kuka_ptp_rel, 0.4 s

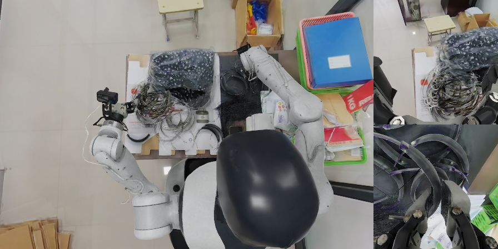R joints -1 -70 -17 -44 -10 17 73, 571 -294 83, 11 -32 -94, 24 -91 34, 10. L joints 84 -85 -123 -128 50 -31 -63, 455 341 328, 93 -26 -26, -26 -96 2, 120. Camera 141 121 1227, 16 -2 -99, -11 -99 0

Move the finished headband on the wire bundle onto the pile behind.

R: PTP_REL {A1 -1.01, A2 -1.63, A3 0.04, A4 4.57, A5 0.18, A6 -2.58, A7 -0.98}
R: GRIP(0.0)
